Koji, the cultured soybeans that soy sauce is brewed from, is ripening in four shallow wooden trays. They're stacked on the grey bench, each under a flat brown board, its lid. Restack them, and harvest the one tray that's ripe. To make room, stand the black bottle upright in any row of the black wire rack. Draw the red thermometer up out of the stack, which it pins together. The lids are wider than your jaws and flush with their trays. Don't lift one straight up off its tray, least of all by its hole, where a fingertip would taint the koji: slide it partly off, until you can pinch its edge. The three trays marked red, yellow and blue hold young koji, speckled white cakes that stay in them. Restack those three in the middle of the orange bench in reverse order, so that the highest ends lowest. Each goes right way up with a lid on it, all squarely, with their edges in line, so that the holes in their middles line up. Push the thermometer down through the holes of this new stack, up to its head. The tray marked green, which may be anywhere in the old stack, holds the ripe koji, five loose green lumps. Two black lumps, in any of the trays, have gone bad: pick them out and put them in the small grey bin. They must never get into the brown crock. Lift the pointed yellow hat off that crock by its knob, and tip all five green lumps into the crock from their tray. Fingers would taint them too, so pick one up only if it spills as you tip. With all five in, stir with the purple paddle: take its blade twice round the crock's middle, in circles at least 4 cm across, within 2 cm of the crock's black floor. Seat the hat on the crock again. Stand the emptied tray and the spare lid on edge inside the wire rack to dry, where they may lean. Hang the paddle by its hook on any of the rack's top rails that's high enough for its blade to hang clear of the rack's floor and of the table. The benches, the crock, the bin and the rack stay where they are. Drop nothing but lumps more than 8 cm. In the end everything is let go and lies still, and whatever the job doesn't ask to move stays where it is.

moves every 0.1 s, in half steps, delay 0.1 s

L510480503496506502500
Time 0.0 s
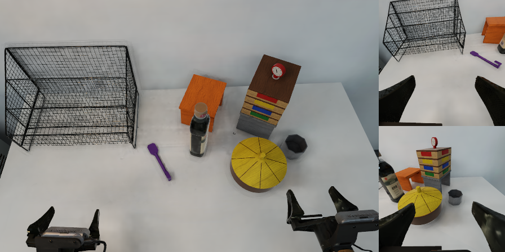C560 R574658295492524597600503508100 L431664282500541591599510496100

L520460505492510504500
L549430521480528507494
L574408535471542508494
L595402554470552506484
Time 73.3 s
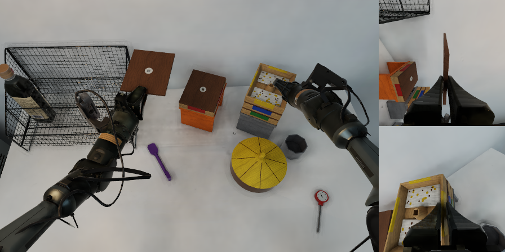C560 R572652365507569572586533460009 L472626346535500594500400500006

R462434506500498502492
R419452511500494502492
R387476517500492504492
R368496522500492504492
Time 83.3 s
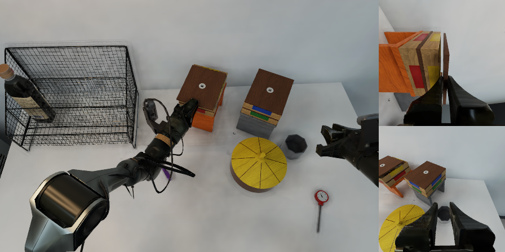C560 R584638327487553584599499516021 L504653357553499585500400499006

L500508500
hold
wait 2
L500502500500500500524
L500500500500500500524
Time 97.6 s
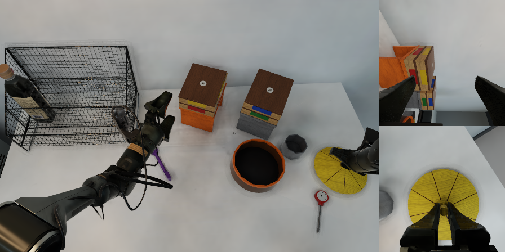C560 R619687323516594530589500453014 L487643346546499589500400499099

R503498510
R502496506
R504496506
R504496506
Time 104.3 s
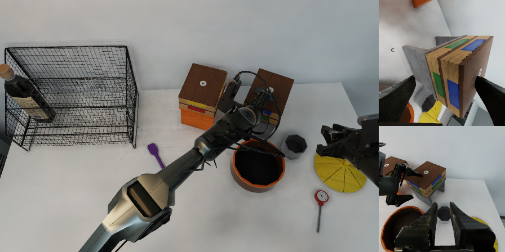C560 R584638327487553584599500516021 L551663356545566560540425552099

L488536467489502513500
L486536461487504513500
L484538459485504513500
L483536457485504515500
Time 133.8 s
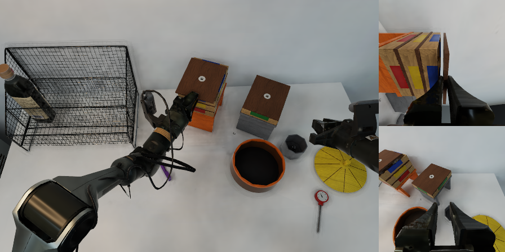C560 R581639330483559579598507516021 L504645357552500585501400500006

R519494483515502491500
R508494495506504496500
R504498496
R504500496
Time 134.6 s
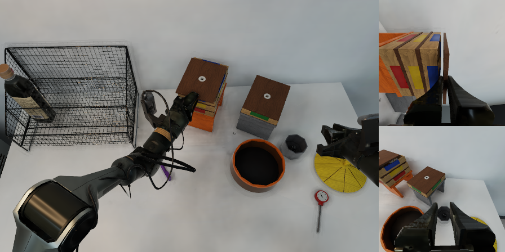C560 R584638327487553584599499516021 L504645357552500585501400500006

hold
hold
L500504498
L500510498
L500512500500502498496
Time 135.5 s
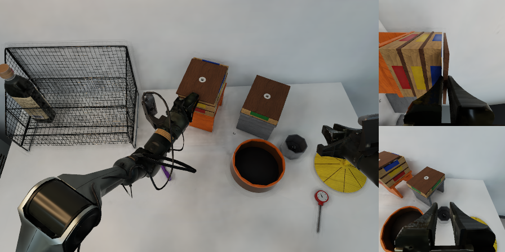C560 R585638327488553584599499515021 L504647357552499585499400499006

L498506498
L498506498
L498506498
L498506498
L498506498
L498506498
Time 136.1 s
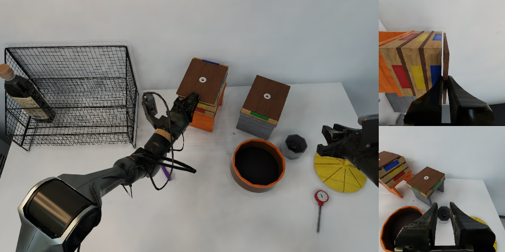C560 R585638327488553584599499515021 L504647357552499585499400499006

hold
hold
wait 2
L500500500500500500524
L500498502500500500524
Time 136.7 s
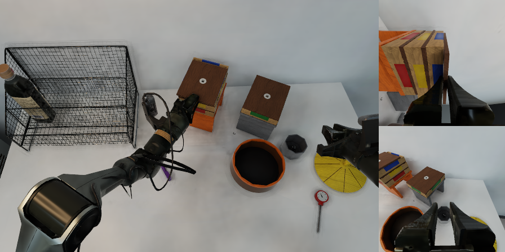C560 R585638327488553584599499515021 L504647356553499585499400499009

L500500502500500500516
hold
hold
hold
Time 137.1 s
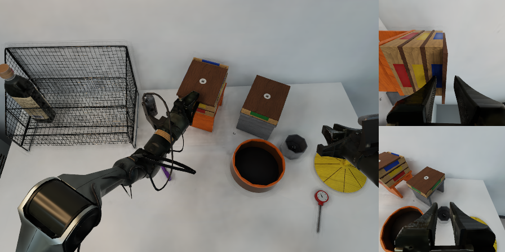C560 R585638327488553584599499515021 L504647356553499585499400499028

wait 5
L487488477504498500500
L475474456506498500500
L476482458518494527506
L486486473529490554506
L497488488536486570514
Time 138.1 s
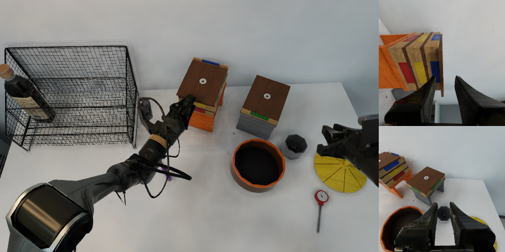C560 R585638327488553584599499515021 L501646352552499585507400494032

L503488490537486576512
L502504494535486578506
L504516496535484580500
L504512496535484580516
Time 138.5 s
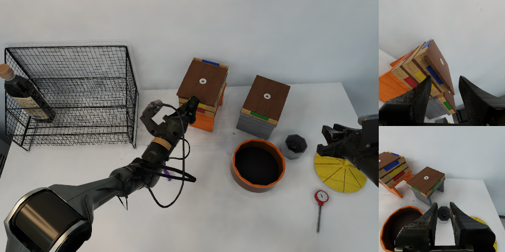C560 R585638327488553584599499515021 L501646351547502588548416476045

L502508496535484580516
L502502494537484580507
L500498494539486581500
L500498494541486581500
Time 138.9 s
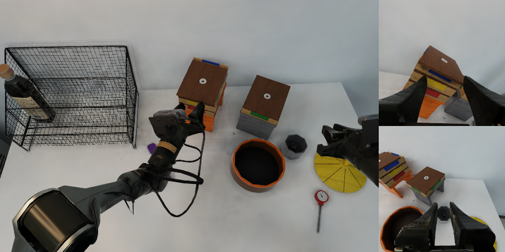C560 R585638327488553584599499515021 L502648350540504592582453467060

L500498494541484583500
L505500508528488560500
L509502525516492535500
L505502522505496512500
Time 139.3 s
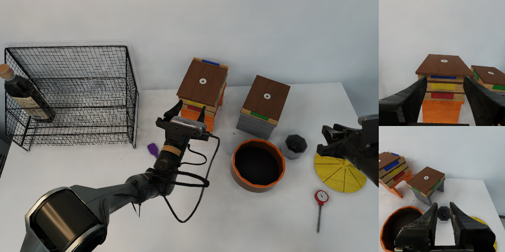C560 R585638327488553584599499515021 L503649351534501594594497466060

L501502510
L498504504
L498504502
L498504502
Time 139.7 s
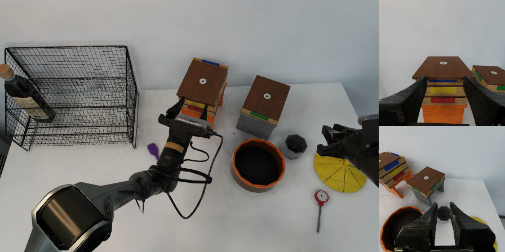C560 R585638327488553584599499515021 L504649353534500594594501466060

L498504502
L498504502
hold
hold
hold
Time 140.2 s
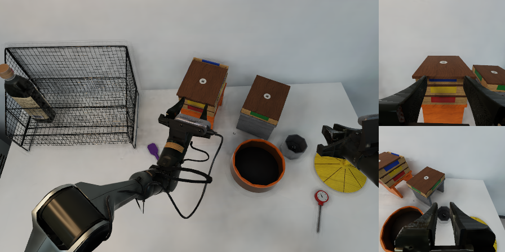C560 R585638327488553584599499515021 L504649353534500594594501466060

hold
hold
L502498506
L503498512
L503500516
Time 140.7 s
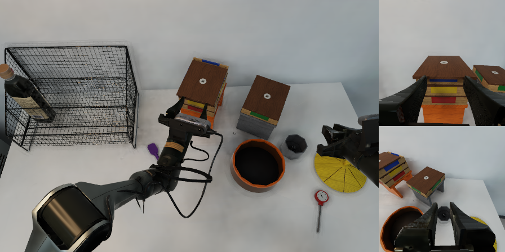C560 R585638327488553584599499515021 L504649353533500594594500467060

L501500516
L501500514
L503500514
L505500512
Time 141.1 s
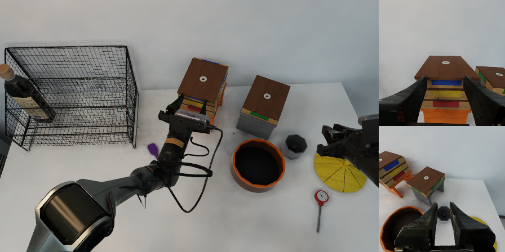C560 R585638327488553584599499515021 L503649356532501595595500468060

L505500508
L506500504
L506498500
L506498498
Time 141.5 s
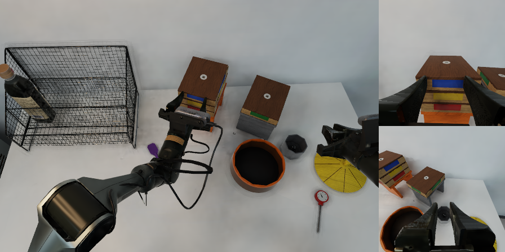C560 R585638327488553584599499515021 L503649358532501595595500468060

L506498498
L506498498
L504498498
hold
hold
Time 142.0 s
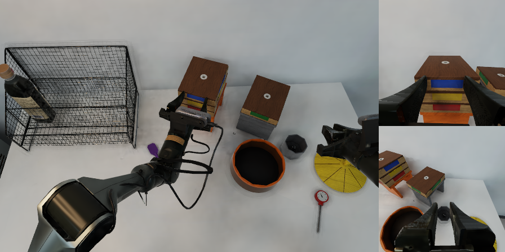C560 R585638327488553584599499515021 L504649358533501594594500467060

hold
hold
L491474481506498496500
L480448463512498493500
L490446433504504492496
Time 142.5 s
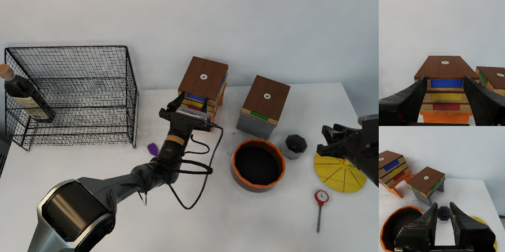C560 R585638327488553584599499515021 L503648357533500594594501467060

L503452412496512492500
L563466450489524491484
L608480497481534491486
L643480519476542495478
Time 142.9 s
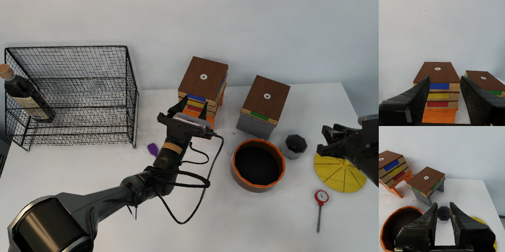C560 R585638327488553584599499515021 L507640349540500592592497460047

L657478516476546501483
L658494510473546512466
L656508506471542522473
L634538512468530534488
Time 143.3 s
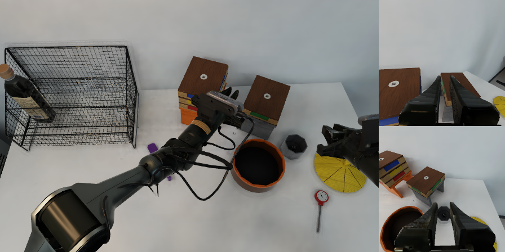C560 R585638327488553584599499515021 L532636353561511578579491440006

L613562519467518542500
L588586527469508544500
L570598530473502540500
L552590531482500527500
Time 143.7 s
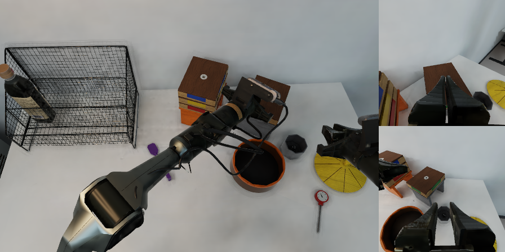C560 R585638327488553584599499515021 L550645358563537568574498432000

L542574531489500513500
L529542516494500504500
L518514503
L510498495
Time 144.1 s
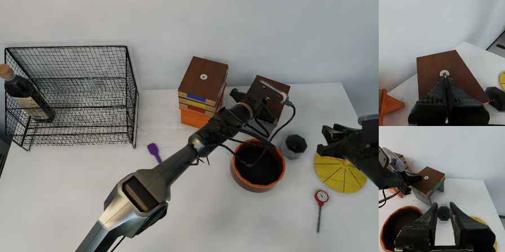C560 R585638327488553584599499515021 L555658364558548566574502433000

L510488493
L509490491
L508492493
L508494493
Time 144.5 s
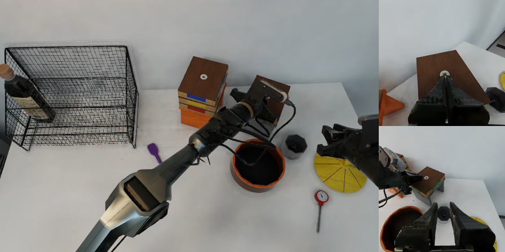C560 R585638327488553584599499515021 L555658364558547566574502433000

L506494492
L504496496
L502496498
hold
